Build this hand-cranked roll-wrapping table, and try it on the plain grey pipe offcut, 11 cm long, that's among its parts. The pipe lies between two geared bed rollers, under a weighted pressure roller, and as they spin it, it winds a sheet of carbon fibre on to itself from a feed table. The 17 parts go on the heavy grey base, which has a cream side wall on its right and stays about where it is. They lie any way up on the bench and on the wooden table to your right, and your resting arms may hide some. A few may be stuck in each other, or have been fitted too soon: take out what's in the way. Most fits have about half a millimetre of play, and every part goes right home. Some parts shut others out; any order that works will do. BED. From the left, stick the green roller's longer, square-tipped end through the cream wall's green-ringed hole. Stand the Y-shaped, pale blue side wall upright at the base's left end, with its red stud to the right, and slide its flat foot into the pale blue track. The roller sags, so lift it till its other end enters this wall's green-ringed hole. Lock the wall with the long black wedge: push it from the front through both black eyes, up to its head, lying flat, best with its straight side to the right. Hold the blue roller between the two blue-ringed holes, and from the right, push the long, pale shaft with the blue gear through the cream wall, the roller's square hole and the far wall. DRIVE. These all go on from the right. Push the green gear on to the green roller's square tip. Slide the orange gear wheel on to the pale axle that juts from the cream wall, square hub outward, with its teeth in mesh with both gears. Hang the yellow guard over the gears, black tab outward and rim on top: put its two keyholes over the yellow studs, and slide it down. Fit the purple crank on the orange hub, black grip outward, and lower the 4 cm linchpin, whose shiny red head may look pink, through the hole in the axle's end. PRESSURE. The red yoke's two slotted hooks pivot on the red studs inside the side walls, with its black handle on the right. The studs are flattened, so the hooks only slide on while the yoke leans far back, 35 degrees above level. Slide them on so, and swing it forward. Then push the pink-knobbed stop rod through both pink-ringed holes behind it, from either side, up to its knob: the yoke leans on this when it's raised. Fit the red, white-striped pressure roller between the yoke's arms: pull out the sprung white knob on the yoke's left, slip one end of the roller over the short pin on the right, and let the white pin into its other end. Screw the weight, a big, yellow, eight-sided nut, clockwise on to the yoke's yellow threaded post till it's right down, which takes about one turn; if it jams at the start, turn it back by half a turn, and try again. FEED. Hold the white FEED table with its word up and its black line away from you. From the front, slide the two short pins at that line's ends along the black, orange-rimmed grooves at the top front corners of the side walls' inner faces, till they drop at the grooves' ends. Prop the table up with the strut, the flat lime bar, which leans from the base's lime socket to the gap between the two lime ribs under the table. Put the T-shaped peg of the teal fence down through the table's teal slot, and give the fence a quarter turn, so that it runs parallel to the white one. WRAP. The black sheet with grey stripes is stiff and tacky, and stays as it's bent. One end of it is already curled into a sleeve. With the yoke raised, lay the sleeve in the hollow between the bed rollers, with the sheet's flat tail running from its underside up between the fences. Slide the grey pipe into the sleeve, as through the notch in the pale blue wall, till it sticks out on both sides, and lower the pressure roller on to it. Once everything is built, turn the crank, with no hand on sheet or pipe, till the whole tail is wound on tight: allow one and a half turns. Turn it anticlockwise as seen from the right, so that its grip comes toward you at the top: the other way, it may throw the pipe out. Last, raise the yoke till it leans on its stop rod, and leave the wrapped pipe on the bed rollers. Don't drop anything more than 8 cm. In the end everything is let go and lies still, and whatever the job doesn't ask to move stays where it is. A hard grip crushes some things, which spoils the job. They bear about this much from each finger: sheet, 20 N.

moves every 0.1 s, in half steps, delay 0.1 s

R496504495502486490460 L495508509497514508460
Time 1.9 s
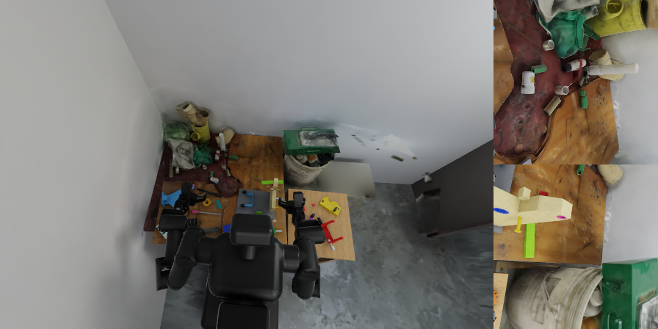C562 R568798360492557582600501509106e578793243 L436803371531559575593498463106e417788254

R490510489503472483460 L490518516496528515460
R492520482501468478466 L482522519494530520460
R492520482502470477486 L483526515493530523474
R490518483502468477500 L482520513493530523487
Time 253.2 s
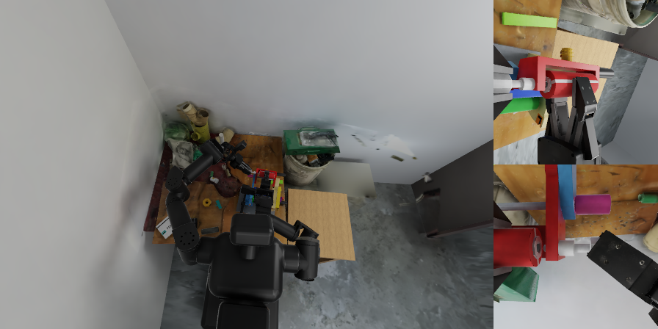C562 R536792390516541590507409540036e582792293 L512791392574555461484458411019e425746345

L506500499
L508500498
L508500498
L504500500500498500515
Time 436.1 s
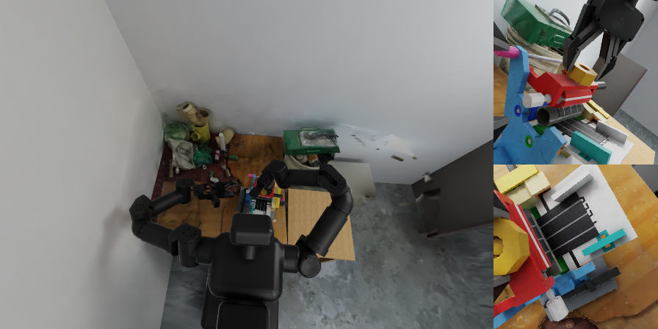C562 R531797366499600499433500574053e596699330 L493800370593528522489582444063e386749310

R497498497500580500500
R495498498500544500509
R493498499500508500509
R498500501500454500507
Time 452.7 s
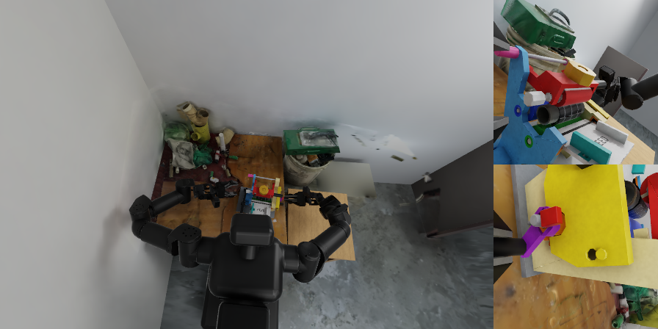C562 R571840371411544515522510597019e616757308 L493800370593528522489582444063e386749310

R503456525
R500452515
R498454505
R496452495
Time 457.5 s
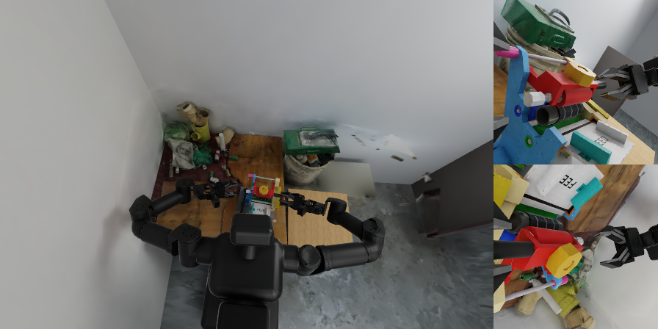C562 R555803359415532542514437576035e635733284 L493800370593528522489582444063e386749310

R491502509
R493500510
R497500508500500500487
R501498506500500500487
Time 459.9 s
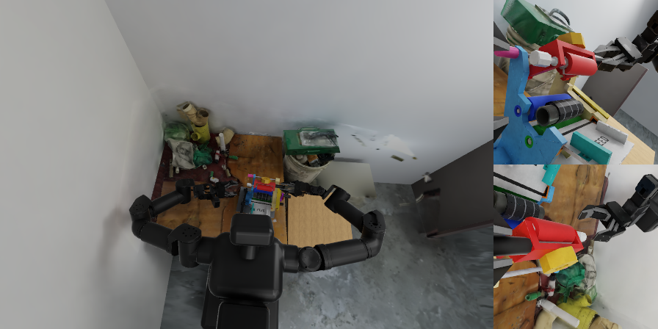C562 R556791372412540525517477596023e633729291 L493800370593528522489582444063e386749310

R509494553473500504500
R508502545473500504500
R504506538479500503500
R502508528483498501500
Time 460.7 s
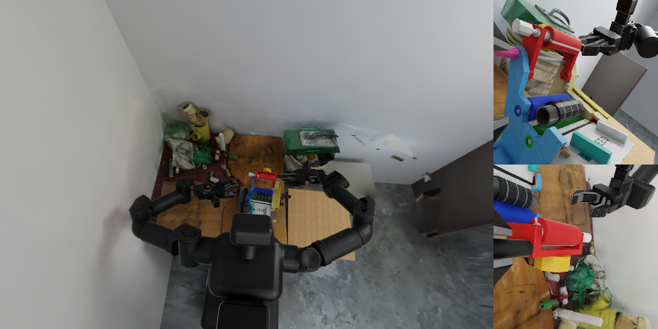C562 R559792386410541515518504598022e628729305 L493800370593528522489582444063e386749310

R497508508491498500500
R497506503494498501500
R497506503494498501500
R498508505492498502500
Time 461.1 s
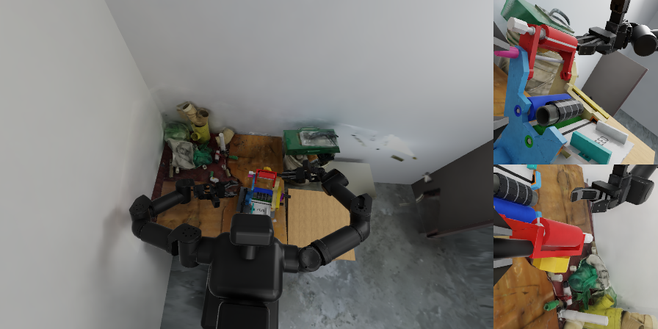C562 R559793387410541513518509598022e626730307 L493800370593528522489582444063e386749310

R498508505492498502500
R496506502
R496502500
R497502497
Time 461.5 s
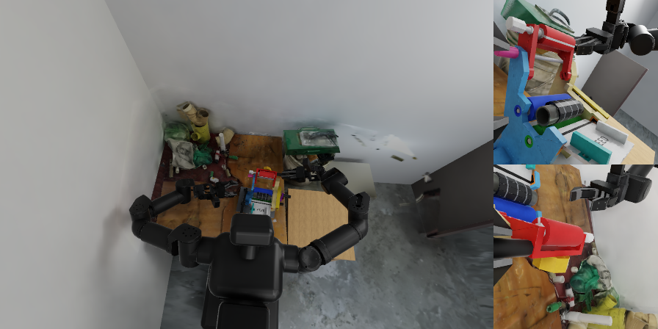C562 R560794389409541511518512598022e625731309 L493800370593528522489582444063e386749310

R497502497
R497500497
R497500497
R497500497
R497500497
hold
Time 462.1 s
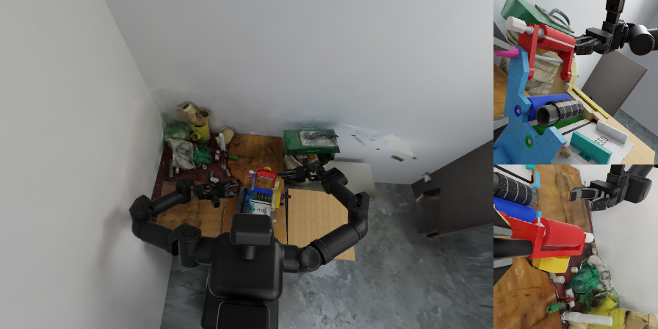C562 R559794388409541511517512598022e625731309 L493800370593528522489582444063e386749310

hold
hold
R499500498500500500514
R500500500500500500514
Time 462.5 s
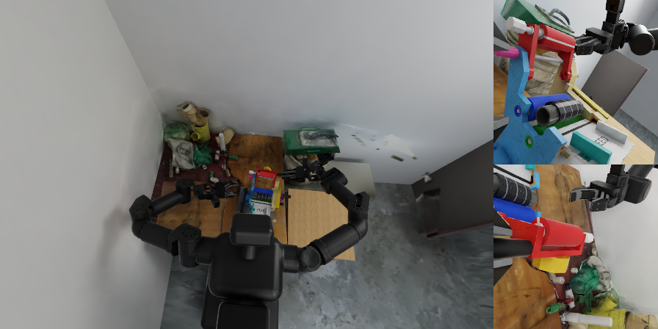C562 R559794388409541510517512598027e625731309 L493800370593528522489582444063e386749310

R503500501500500500509
R506500504
R529488502
R551478496
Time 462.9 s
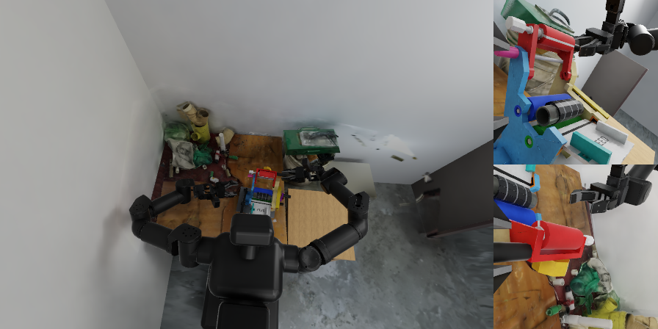C562 R560793387409541509515513598036e625730308 L493800370593528522489582444063e386749310

R562474500
R551478501
R538480500
R523486502
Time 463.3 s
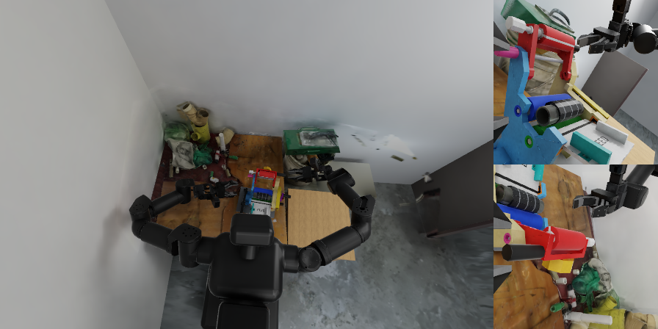C562 R570789386409541509516513598036e627729306 L493800370593528522489582444063e386749310

R521488501
R522488501
R523488502
R519490502
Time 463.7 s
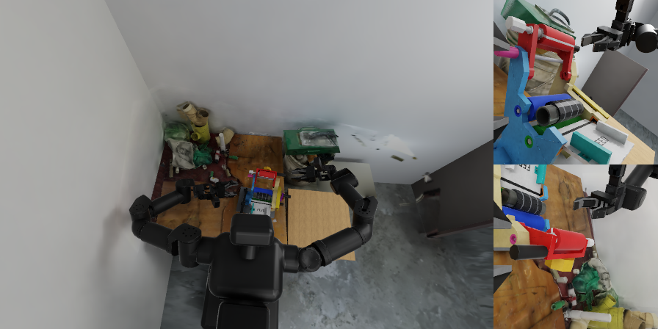C562 R573788386409541509516513598036e628729304 L493800370593528522489582444063e386749310

R516490501
R516492501
R516492501
R516490501
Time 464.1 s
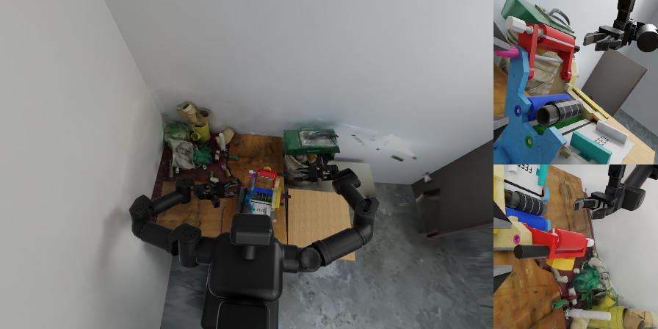C562 R576787386409541509516513598036e628728304 L493800370593528522489582444063e386749310

R512492503
R506494504
R503496503
R503496503
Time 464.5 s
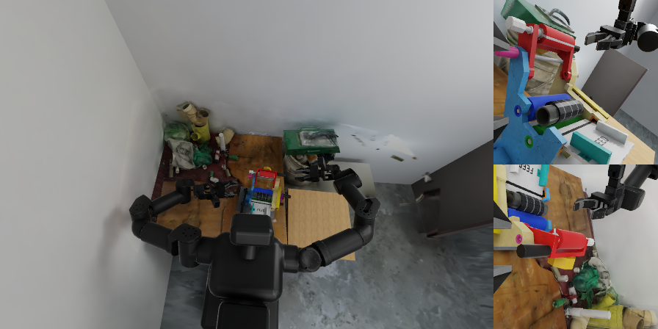C562 R577786386409541510516513598036e628728303 L493800370593528522489582444063e386749310

R503496503
R503496501
hold
hold
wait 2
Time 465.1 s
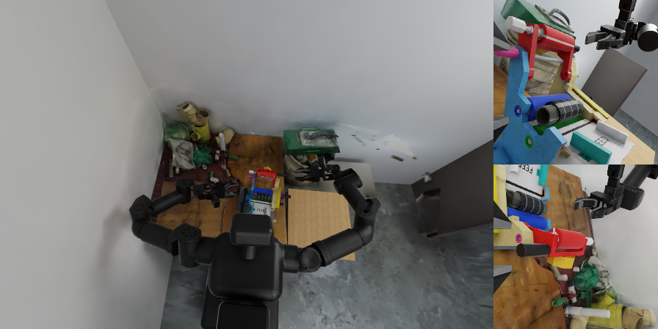C562 R577786386409541510516513598036e629728303 L493800370593528522489582444063e386749310

hold
hold
hold
hold
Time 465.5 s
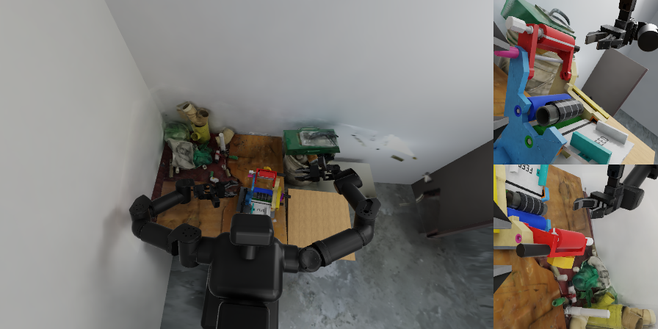C562 R577786386409541510516513598036e629728303 L493800370593528522489582444063e386749310

hold
hold
hold
hold
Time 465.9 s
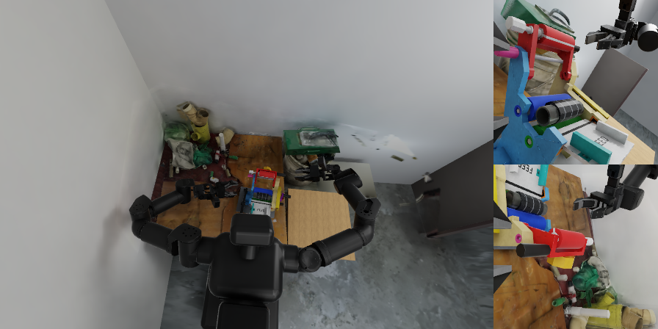C562 R577786386409541510516513598036e629728303 L493800370593528522489582444063e386749310

hold
hold
hold
hold
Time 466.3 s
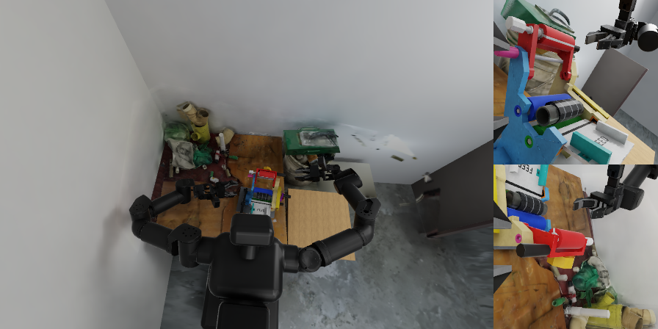C562 R577786386409541510516513598036e629728303 L493800370593528522489582444063e386749310

done
